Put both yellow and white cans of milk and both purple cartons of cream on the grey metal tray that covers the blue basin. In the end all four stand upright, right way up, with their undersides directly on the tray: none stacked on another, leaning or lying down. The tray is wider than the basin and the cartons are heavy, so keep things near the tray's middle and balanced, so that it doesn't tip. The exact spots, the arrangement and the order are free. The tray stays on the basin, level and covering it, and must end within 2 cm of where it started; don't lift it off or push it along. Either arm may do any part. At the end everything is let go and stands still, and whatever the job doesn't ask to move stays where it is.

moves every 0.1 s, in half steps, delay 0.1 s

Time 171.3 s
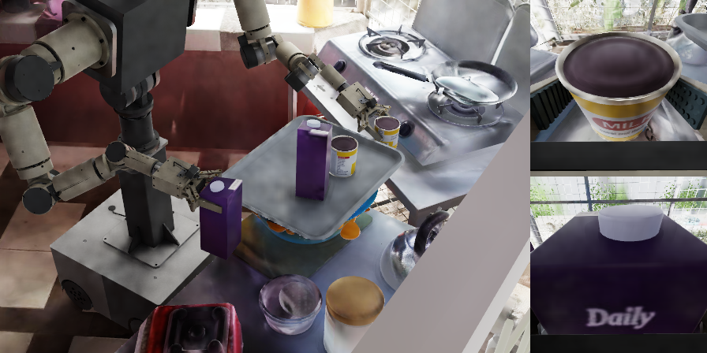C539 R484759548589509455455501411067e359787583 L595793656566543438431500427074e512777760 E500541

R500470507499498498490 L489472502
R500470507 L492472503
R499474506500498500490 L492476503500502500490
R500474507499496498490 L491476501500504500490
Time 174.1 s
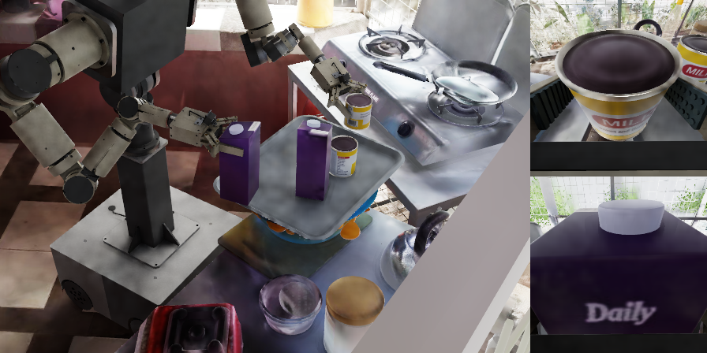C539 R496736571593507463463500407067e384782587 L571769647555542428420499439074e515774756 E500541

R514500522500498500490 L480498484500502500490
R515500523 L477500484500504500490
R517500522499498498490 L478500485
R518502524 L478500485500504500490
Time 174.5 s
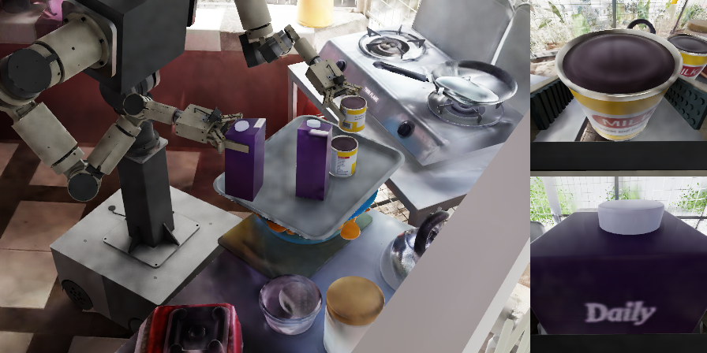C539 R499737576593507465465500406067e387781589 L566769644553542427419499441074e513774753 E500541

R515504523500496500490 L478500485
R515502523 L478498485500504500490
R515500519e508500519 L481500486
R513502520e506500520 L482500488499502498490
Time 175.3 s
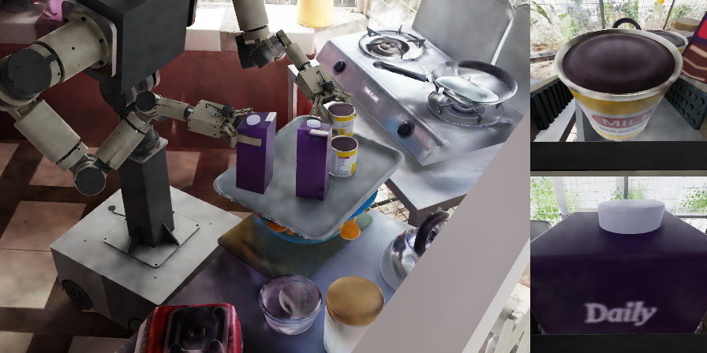C539 R506739584594507467467500406067e390781594 L557771638550542424416499445074e509775750 E500542

R515506523500498500490 L478504485500504500490
R517504522 L478504485
R515502519500498500490 L482504488
R513504520 L481504486498502501490
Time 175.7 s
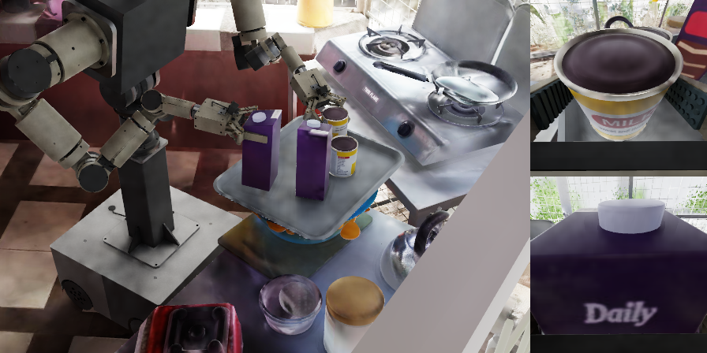C539 R509740589595507469468499405067e391780597 L552772634548542423415499447074e506776748 E500542

R514504522499498498490 L480504484498504501490
R517504522e509492492 L480504484
R517506522500498500490e512490490 L480504484500502500490e480504487
R517504522 L478504485500504500490e478504488
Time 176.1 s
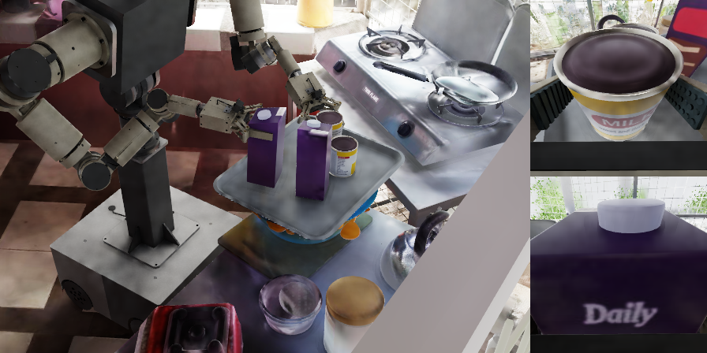C539 R512742593595506469469499405067e393779597 L549773631546542422414499449074e504777747 E500542

R515504523500498500490 L478504485
R514504522 L481506486500502500490
R515502519499498498490 L482504488
R514504517e508492490 L485504488500502500490
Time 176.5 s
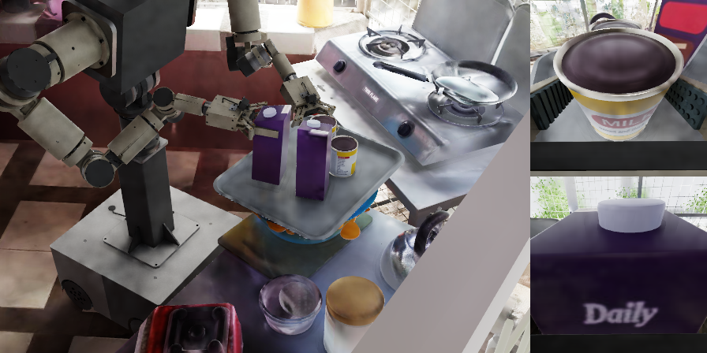C539 R516743598595506471471499404067e395778598 L544775628545542421413499451074e500777744 E500542

R511506517e508492487 L486506490
R510504515498498501490 L487504492500502500490
R509502513 L489504491
R509502511 L490504492500502500490
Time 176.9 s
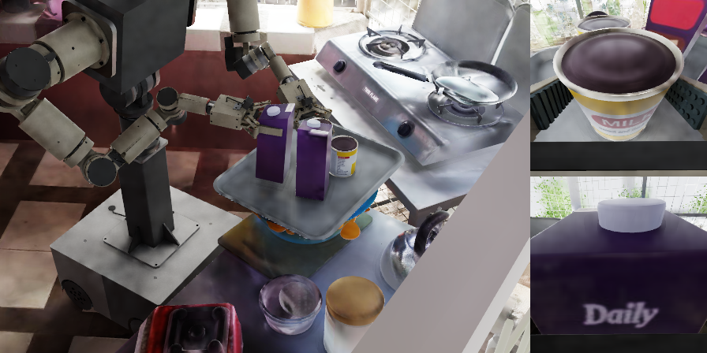C539 R518744602596507472472499404067e396777597 L541776626543542420412499452074e499777744 E500542

R509502511 L490502492
R507502510500498500490 L491502494
R507502510e506494487 L492502496498502501490
R505502508e507492486 L492502496
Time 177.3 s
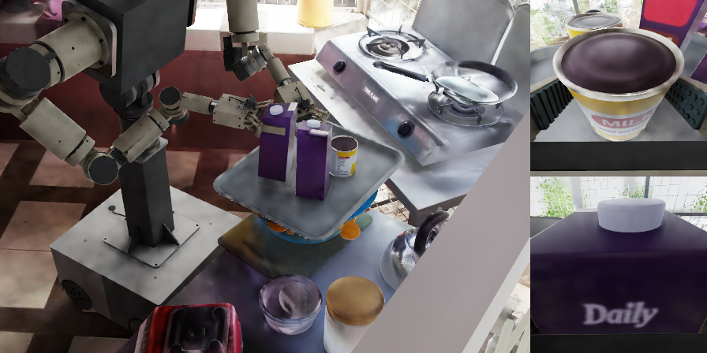C539 R520745604596507473473499404067e397776598 L539777624542542419412498453074e498777743 E500542

R504500507 L495502496
R504502507 L495502496
R504500507 L495502496
R503500505 L496500498
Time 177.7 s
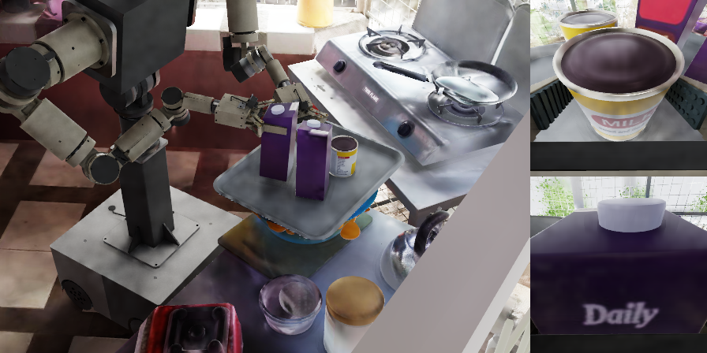C539 R521746605596507473473499404067e398775597 L538778623542542419412498453074e498778743 E500542

R501502502 L499500498
R501504502e500498488 L500502500
R503504501e498498487 L500504500
R502502499 L500504500
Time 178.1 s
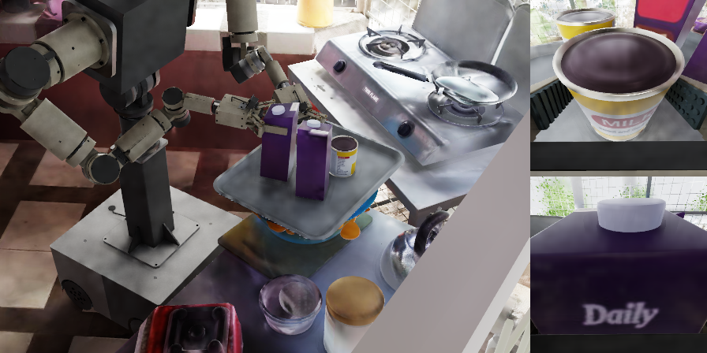C539 R521747605596507473473499404067e399775596 L538778623542542419411498454074e497778743 E500542

R500502500 L500504500
R501504502
R501504502 L500502500
R501504502 L500504500
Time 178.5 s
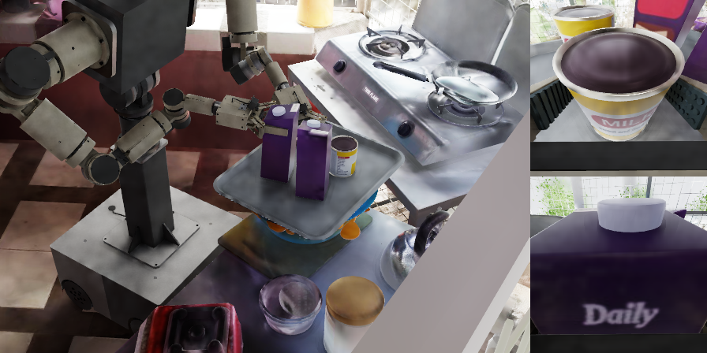C539 R521747605596507473473499404067e399775596 L537779623542542419411498454074e497778743 E500542

R500504500 L500504500
R500504500 L500504500
R501504502 L500504500
R501504502
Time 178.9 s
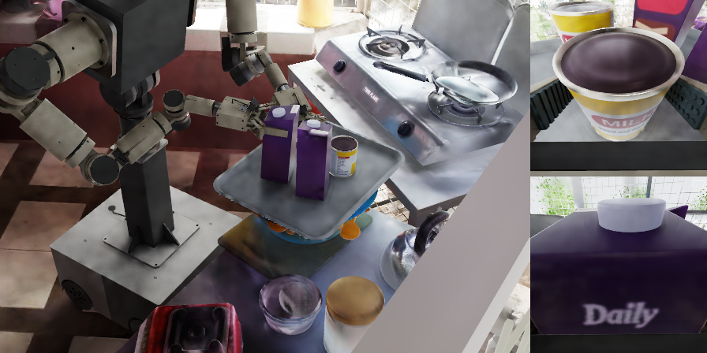C539 R521749606596507473473499404067e398775596 L537780623542542419411499454074e496778743 E500542

L500502500
Re500498488
Re500498488
hold
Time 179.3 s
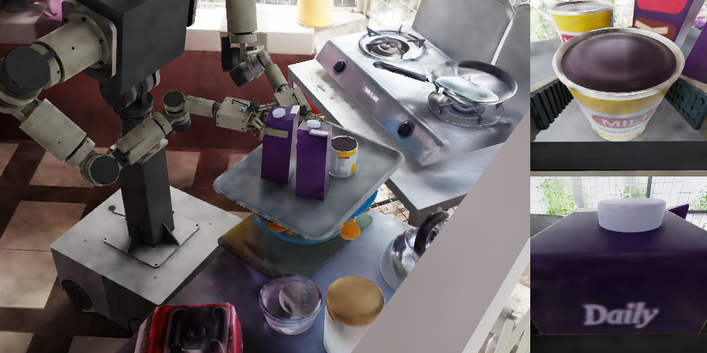C539 R521749606596506473473499404067e398775595 L537781623542541419411499454074e496779744 E500542

hold
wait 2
R500500500499498498514 L501500502500502500514
R500500500499498498509
R500500500500500500507
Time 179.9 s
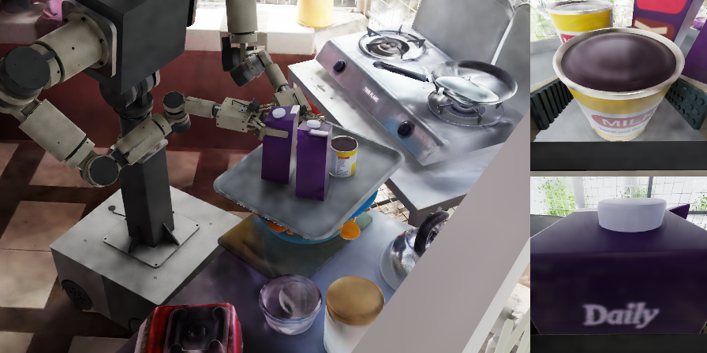C539 R521749606596506473473498404073e398775595 L537781623541542419411498454074e497779744 E500542

hold
hold
hold
hold
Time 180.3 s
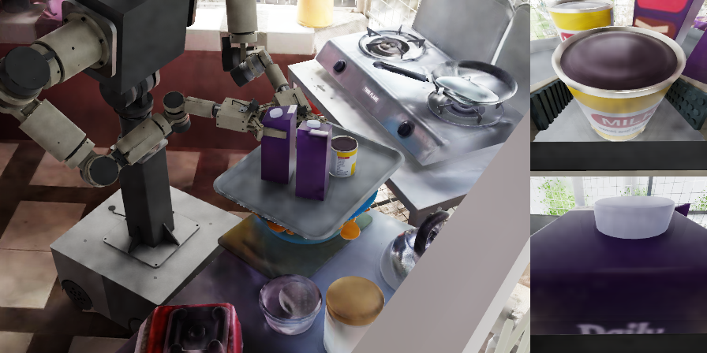C539 R521749606596506473473498404075e398775595 L537781623541542419411498454074e497779744 E500542

hold
hold
R494486502 L496504508
R491476504 L491510515
R491472504501500497500 L489514519
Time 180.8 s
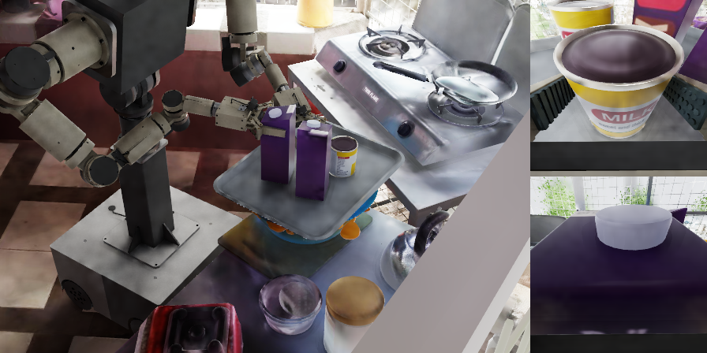C539 R520747606596506473473498404075e398775595 L537782624541541419411498454074e496780746 E500542

R491472504 L489514519
R491474504499500498500 L490514518
R491474504 L490500518
R491474504499500498500 L490486518e482508505
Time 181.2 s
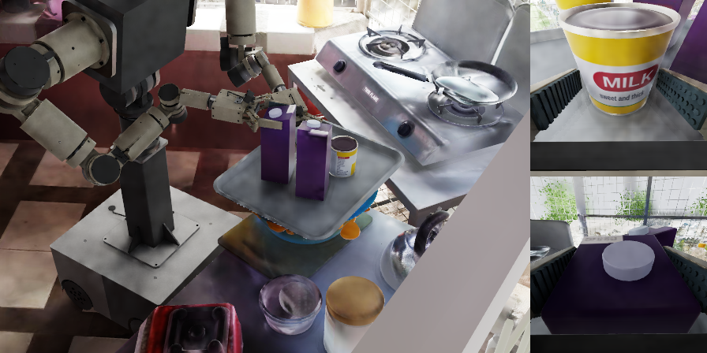C539 R518741607596505473473499404075e400774595 L534784629541542419411498454074e494782749 E500542

R491472504 L490482518e479508502
R491474504 L489482519
R491472504501500497500 L489480519
R491472504 L490482518
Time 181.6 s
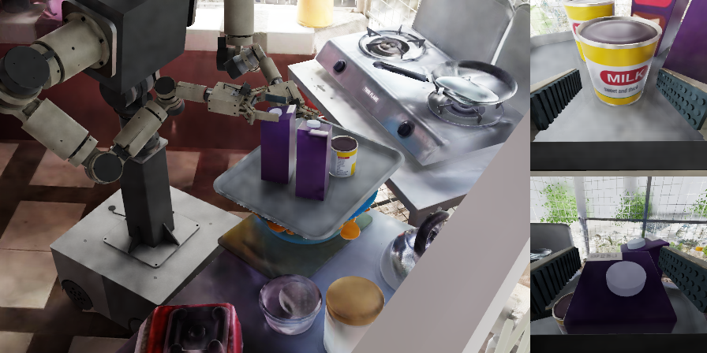C539 R516736607596503473473499404075e401773596 L532780633541542419411498454074e492784750 E500542

R492478503 L493486514
R492478503499500498500 L494482509
R491476504 L494476509e486500490
R489474505 L494472509e485498488
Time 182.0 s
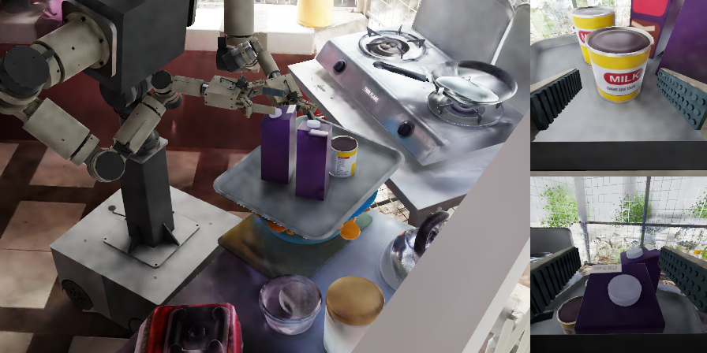C539 R514731608596503473473499404075e403772596 L531776635541542419411499454074e491784749 E500542

R491474504499498498500 L494474509
R491474504 L494474509
R489474502499500498500 L494474509
R492476503 L496476508
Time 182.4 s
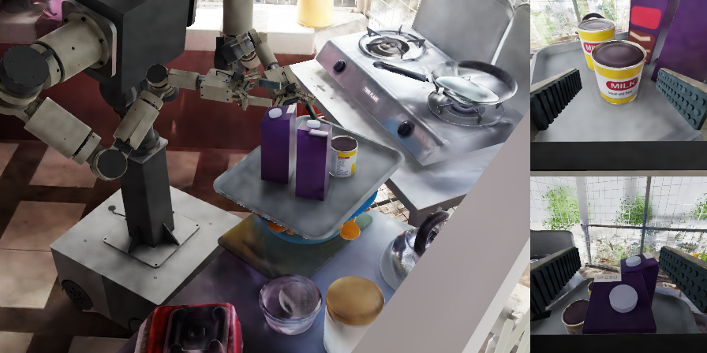C539 R512726608596502474474499404075e404771597 L530771637541542419411498454074e490783748 E500542

R497488502 L498488504
hold
hold
hold
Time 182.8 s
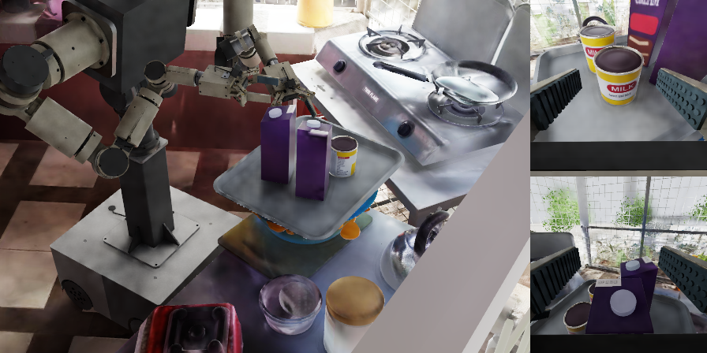C539 R511724609596501474474499404075e405770597 L530769638541542419411498454074e491783747 E500542

hold
hold
hold
hold
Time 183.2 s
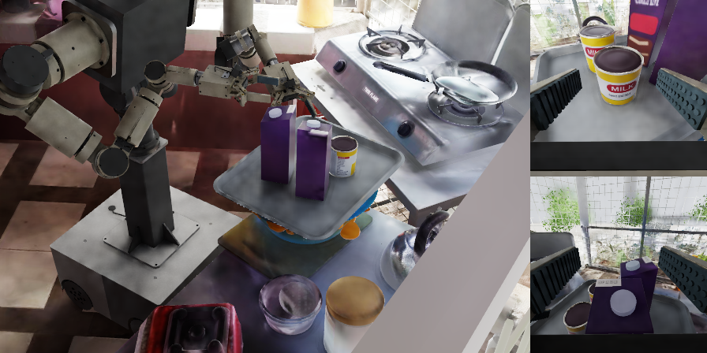C539 R511724609596501474474499404075e405770597 L530769638541542419411498454074e491783747 E500542

hold
hold
hold
hold
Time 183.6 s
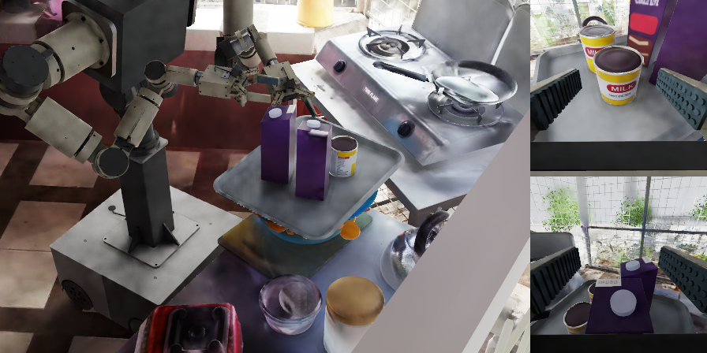C539 R511724609596501474474499404075e405770597 L530769638541542419411498454074e491783747 E500542

hold
hold
hold
hold
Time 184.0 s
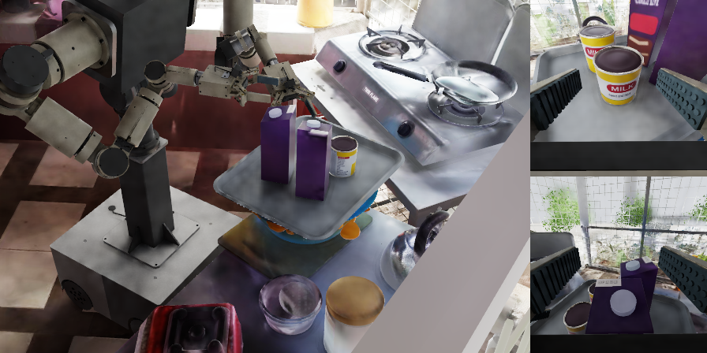C539 R511724609596501474474499404075e405770597 L530769638541542419411498454074e491783747 E500542

done
